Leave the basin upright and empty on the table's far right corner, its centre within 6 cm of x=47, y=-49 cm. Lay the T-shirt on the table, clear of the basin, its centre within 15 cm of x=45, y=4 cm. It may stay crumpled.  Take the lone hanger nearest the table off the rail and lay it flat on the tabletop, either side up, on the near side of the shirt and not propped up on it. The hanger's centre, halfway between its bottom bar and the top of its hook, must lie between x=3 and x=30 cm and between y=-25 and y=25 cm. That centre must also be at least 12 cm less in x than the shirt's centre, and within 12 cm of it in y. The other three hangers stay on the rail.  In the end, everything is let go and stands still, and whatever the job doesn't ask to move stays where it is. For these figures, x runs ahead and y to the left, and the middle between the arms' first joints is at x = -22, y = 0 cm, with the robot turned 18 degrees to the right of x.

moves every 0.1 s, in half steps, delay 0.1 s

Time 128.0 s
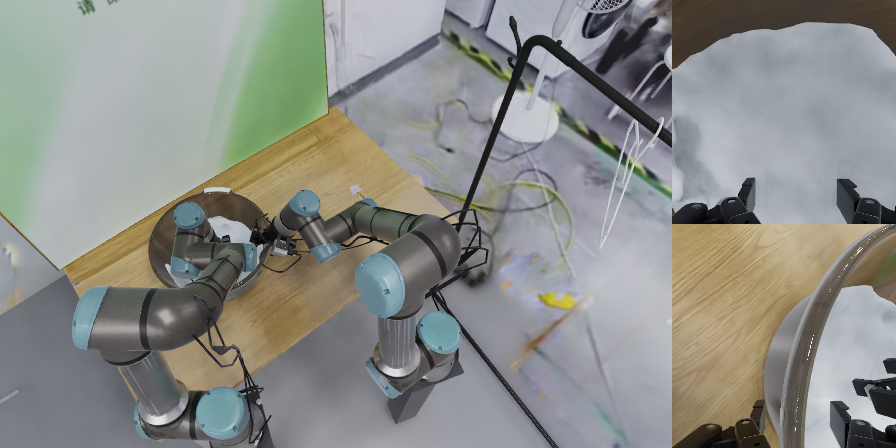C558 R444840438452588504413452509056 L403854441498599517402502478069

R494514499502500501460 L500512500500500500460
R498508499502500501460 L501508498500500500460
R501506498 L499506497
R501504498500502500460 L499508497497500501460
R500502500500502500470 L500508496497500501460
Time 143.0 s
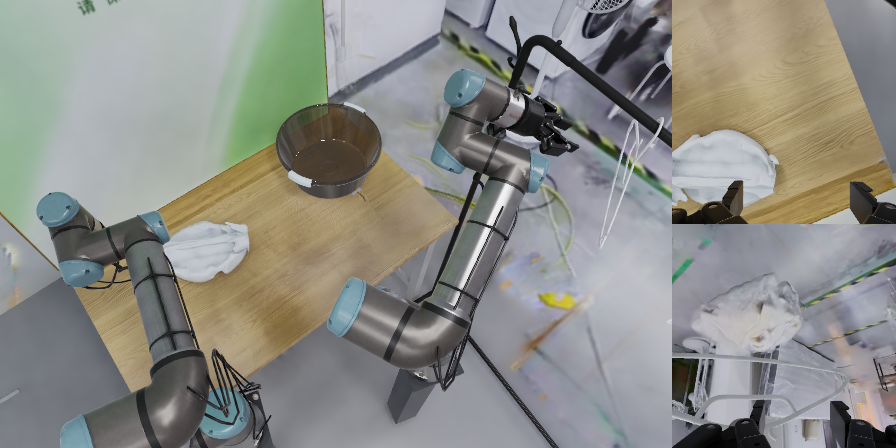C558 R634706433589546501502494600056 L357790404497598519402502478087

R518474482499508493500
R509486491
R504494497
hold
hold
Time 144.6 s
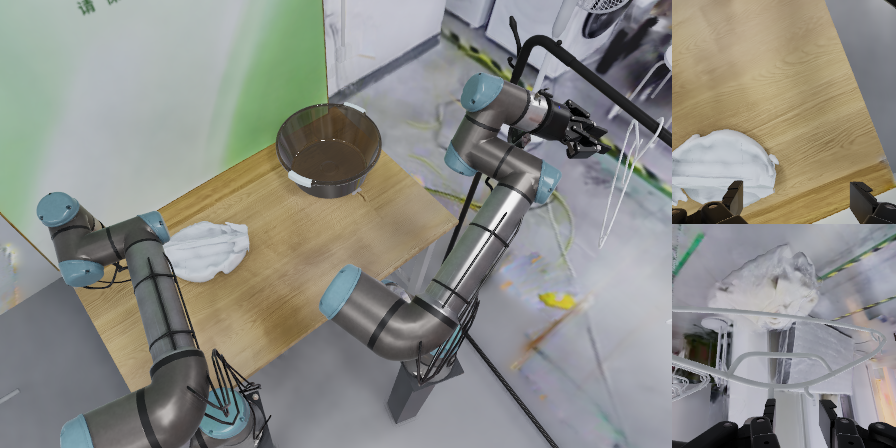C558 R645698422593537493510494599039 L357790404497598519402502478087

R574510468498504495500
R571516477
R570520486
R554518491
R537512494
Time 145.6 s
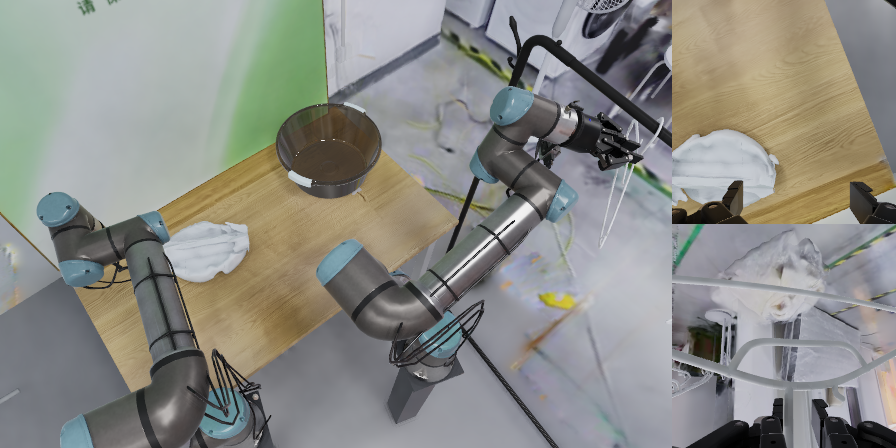C558 R659700416594534491512494599019 L357790404497598519402502478087

R500500500500500500488
R500500500500500500492
R499500502500498500492
R499500502500498500492
hold
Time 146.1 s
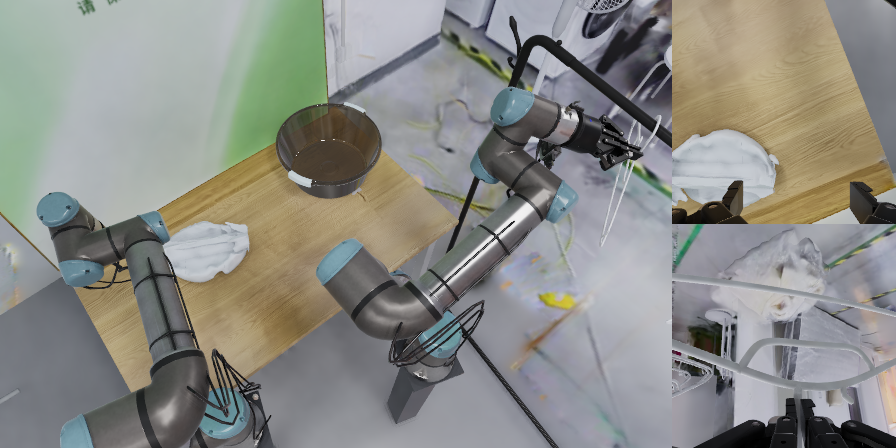C558 R660700416594534491512494599007 L357790404497598519402502478087

hold
hold
hold
R496484498
R492466494
R488450492
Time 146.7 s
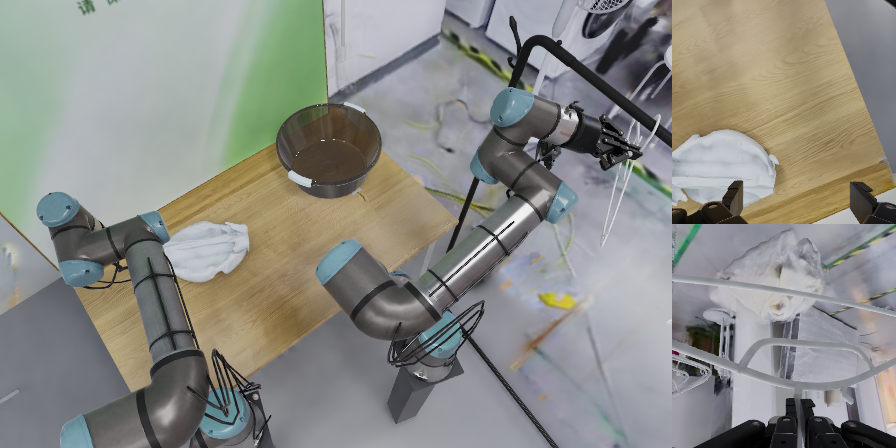C558 R659700416594534492511494599007 L357790404497598519402502478087

R485436490
R488446492
R492462494
R496476496
R497486496
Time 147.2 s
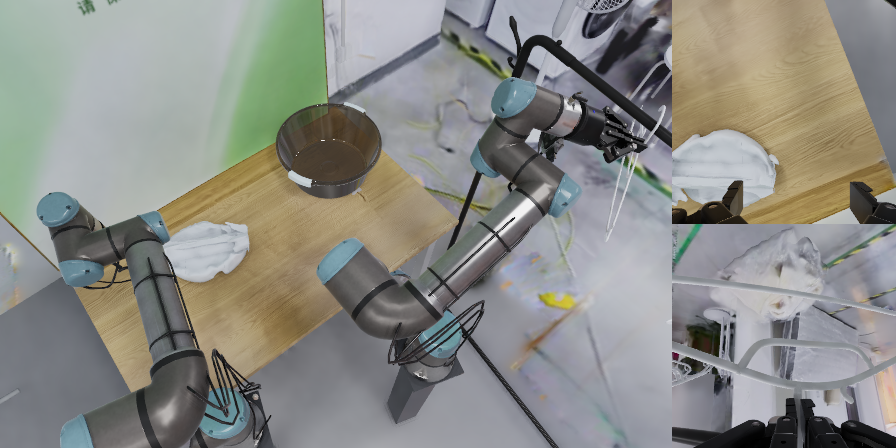C558 R658693415594534492511494599007 L357790404497598519402502478087

R498492499
R498494499
R498496499
hold
hold
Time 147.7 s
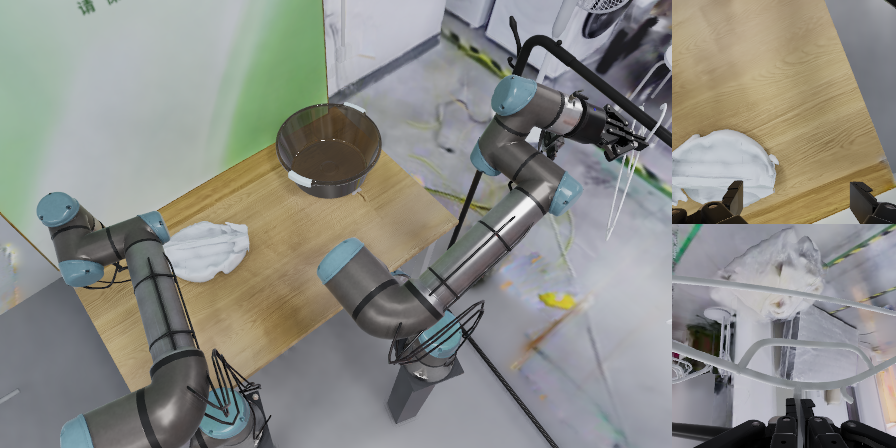C558 R657692415594534492511494599007 L357790404497598519402502478087

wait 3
R477502502
R453502505
R415508509
R385512512498496504493
R355540513494486508493
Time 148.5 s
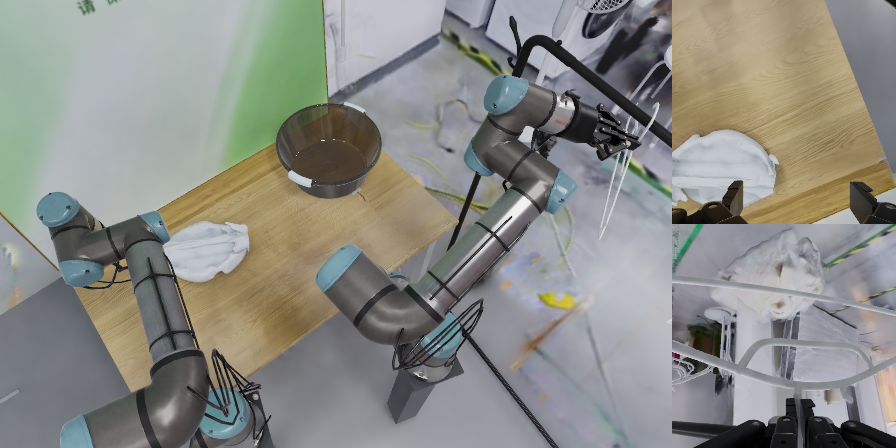C558 R652692416594534492511494599007 L357790404497598519402502478087

R335568512489474513493
R323596510485464517493
R316614507483456521493
R316630507478452522493
R316638507477448524493
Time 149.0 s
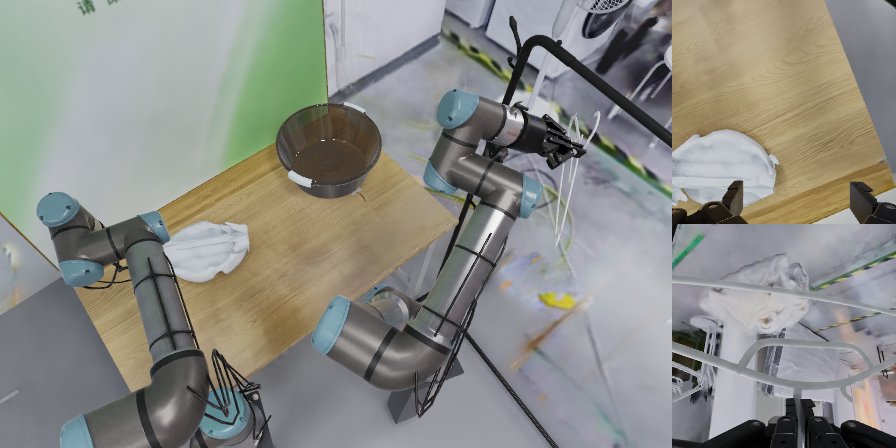C558 R628702418591541503497499600007 L357790404497598519402502478087

R319648509472444524493
R323654510468440524493
R327658512463438524493
R328662513461436525493
R327662515459436524493
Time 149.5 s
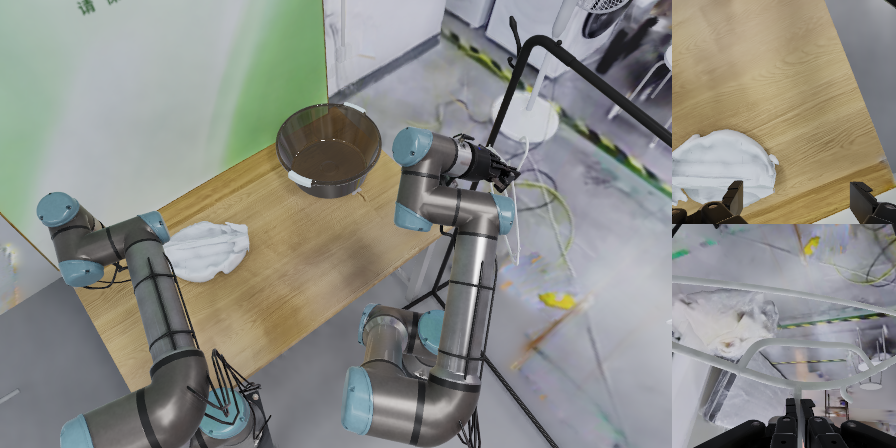C558 R600724420582554522467512594007 L357790404497598519402502478087

R327662515456434525493
R325660516453434523493
R323658515451434522493
R318654515448436523493
R318650512448436523493
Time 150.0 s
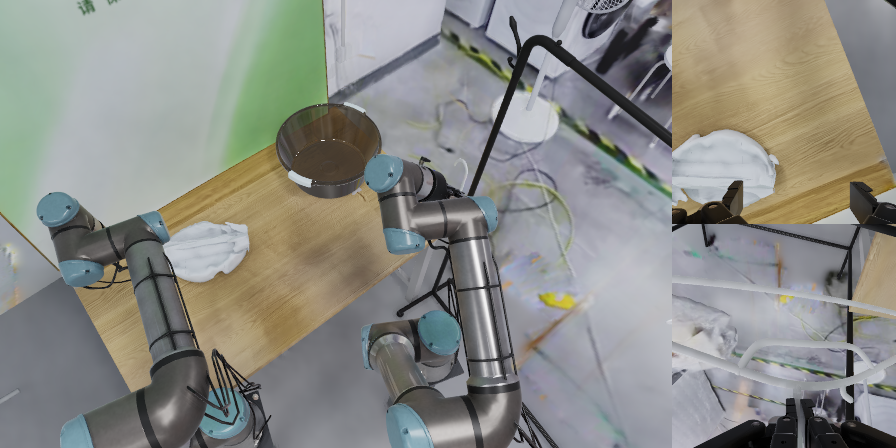C558 R574748423564570533436525573007 L357790404497598519402502478087

R313646508446438522493
R310644504446438522493
R307640498446440522493
R306638495446442522493
R304634490448444523493
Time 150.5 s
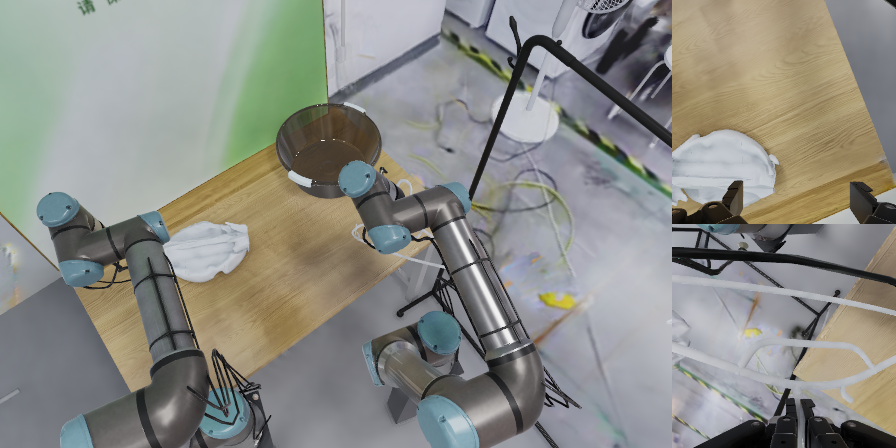C558 R546770425544585529414531540007 L357790404497598519402502478087

R303632487448446523493
R301630482450446524493
R301628477450448524493
R301626473452450525493
R300626470452450525493
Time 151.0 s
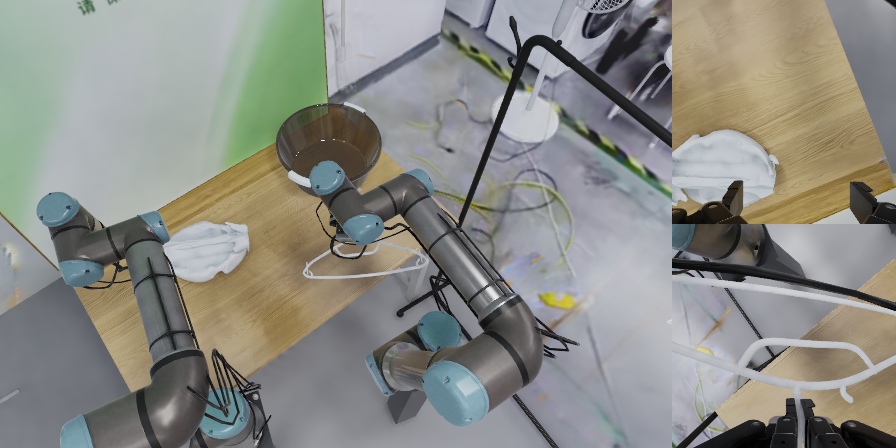C558 R516790424526595515404526505007 L357790404497598519402502478087

R302624467454452526493
R303626465453454528493
R305628461454456529493
R307630458455456531493
R310632455457458532493
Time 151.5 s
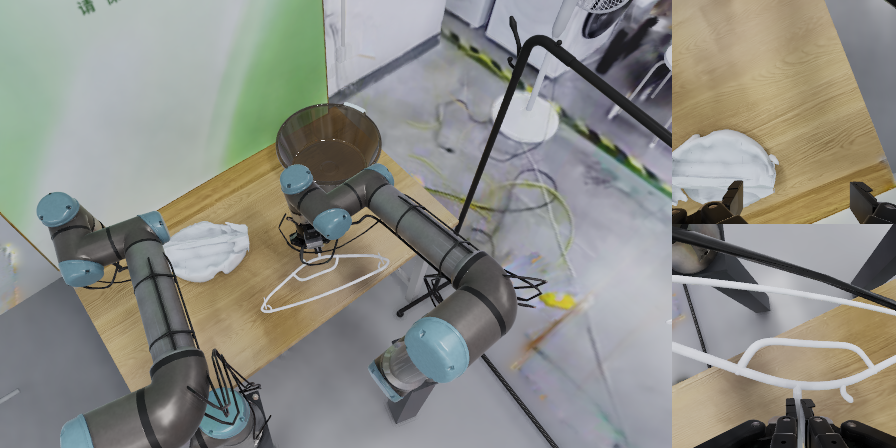C558 R487809419512599495403510477007 L357790404497598519402502478087

R311634453459460533493
R315634450458460535493
R316636449460462536493
R318638448460462536493
R323640448460464536493
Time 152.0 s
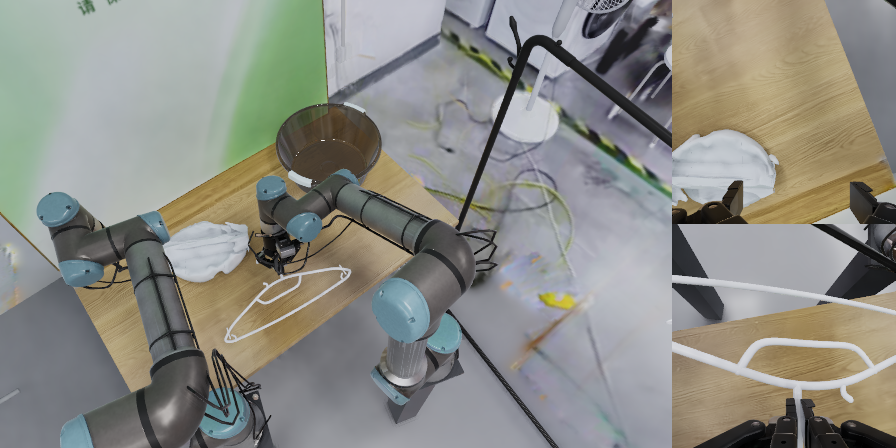C558 R458829412498597474411486457007 L357790404497598519402502478087

R348638456467470530493
R376636463472474524493
R410632473480482517493
R436628480485488513493
R462620488491492509493
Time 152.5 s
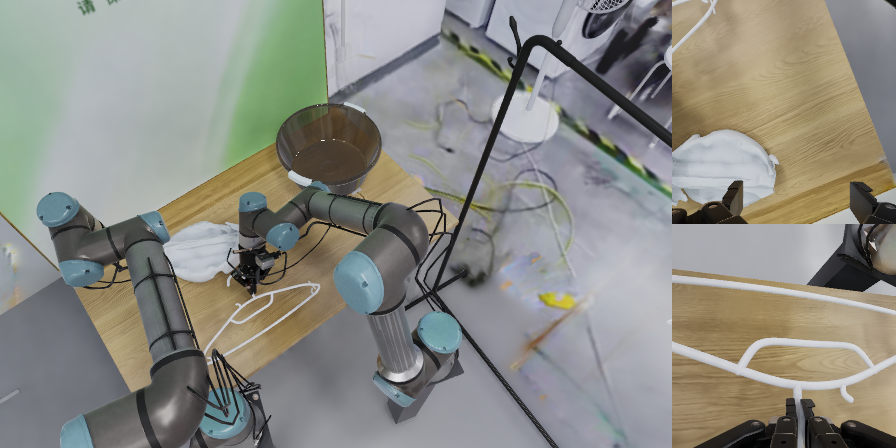C558 R437850406489590458422466448007 L357790404497598519402502478087

R477610493495496506493
R489582495
R495554497
R497530496
R499516497
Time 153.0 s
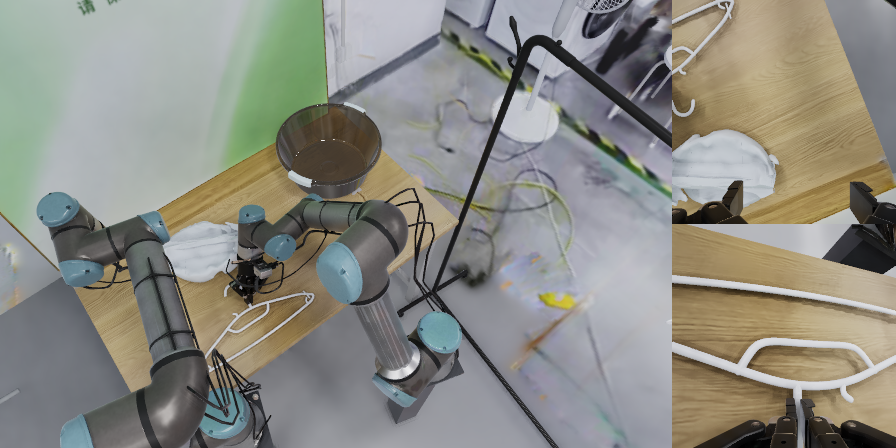C558 R433864405487588455424462447007 L357790404497598519402502478087

R501508498
R501504498
hold
hold
hold
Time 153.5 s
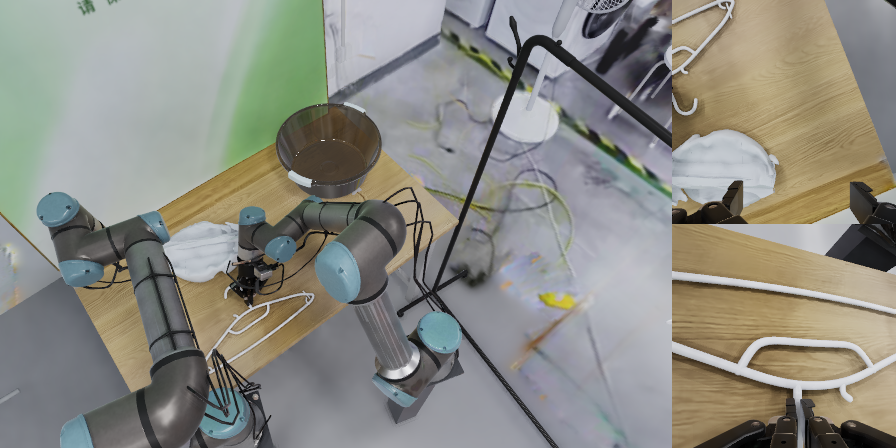C558 R433865405487588455424462447007 L357790404497598519402502478087

R500500500500500500515
R500498500500500500515
R500498500500500500515
R500498500500500500515
R503478513500500500508
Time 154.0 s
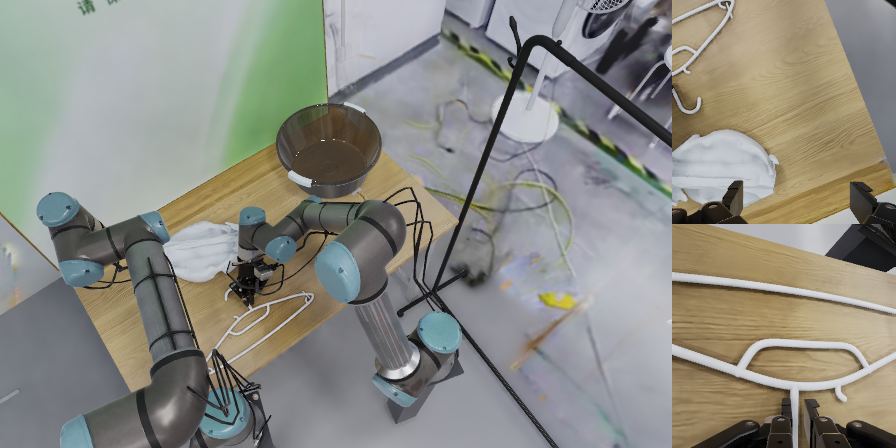C558 R433865404487588455424462447018 L357790404497598519402502478087

R506456523
R514424540500500500540
R521398553500500500540
R541368565500500500540
R558346576500500500540
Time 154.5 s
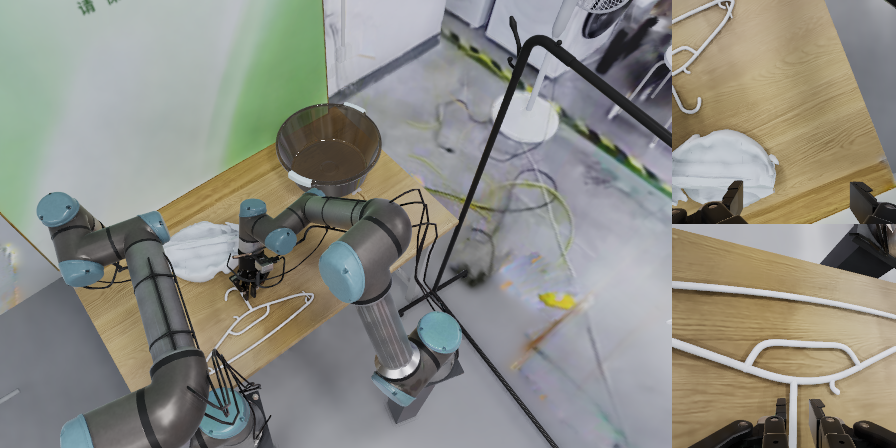C558 R435858408488588454424462447028 L357790404497598519402502478087

R575330582502500501540
R585322585502500501539
R580342573502500501525
R572362562502500501525
R550404543501500498515
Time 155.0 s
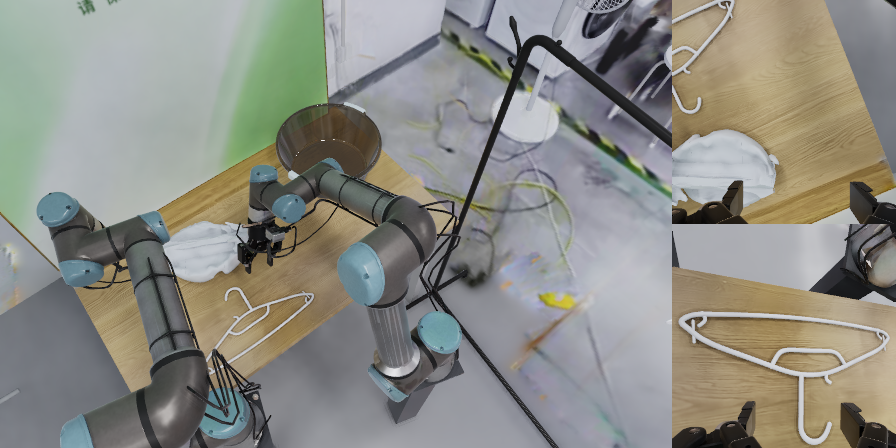C558 R445834420488588454424462447077 L357790404497598519402502478087

R533440528
R517466515
R509482509
R504490504
R503494504
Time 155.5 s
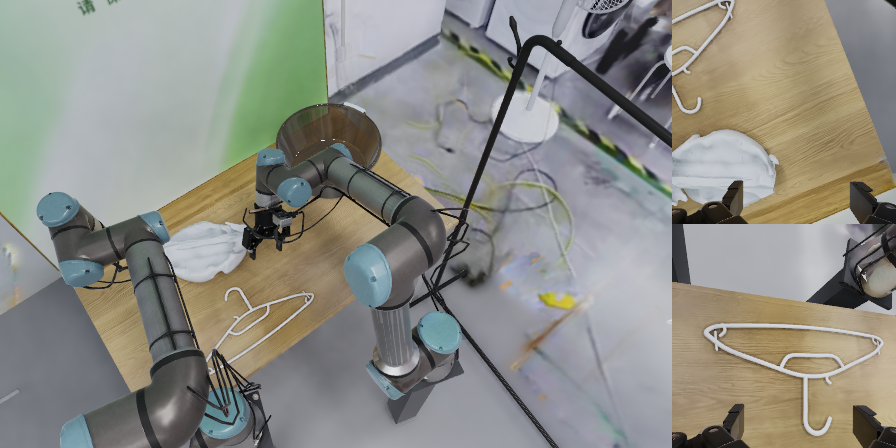C558 R450825424488588454424462447087 L357790404497598519402502478087

R501496503
hold
hold
hold
hold
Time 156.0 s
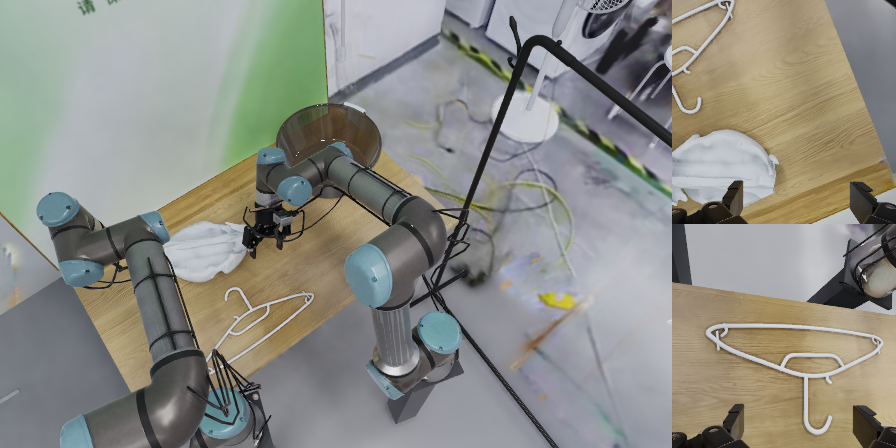C558 R450824424488588454424463447087 L357790404497598519402502478087

hold
hold
hold
hold
hold
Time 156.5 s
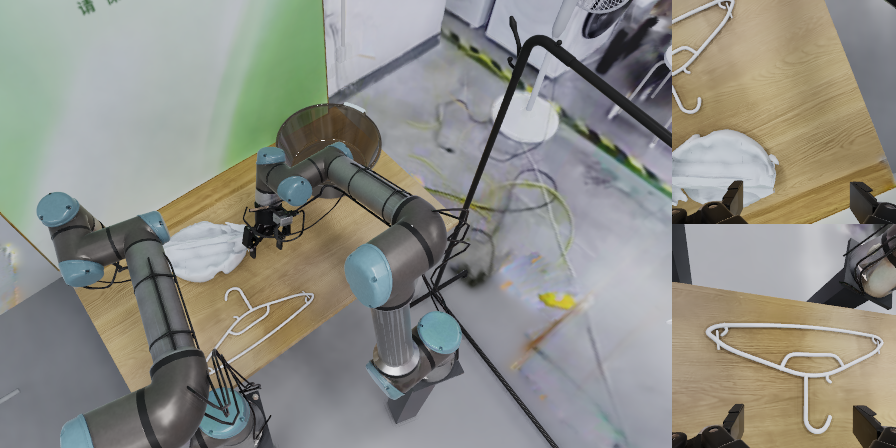C558 R450824424488588455424463447087 L357790404497598519402502478087

hold
hold
hold
hold
hold
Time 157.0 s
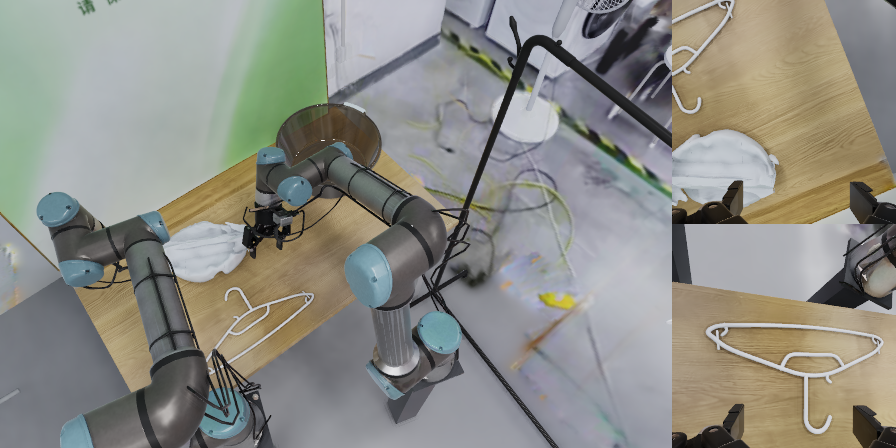C558 R450824424488588455424463447087 L357790404497598519402502478087

done
